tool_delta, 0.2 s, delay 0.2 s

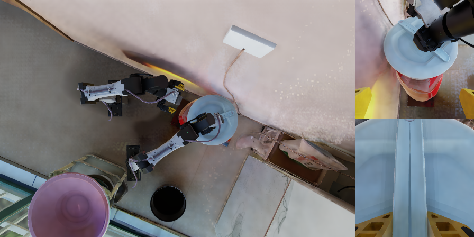R 186 1470 -30, 56 81 19, 36 -3 -93, 26. L 11 1330 72, 74 59 -32, -39 -1 -92, 93. Camera 1997, 1 100 -1, 100 -1 0

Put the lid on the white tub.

R500497496505498499534 L500500500500500500501
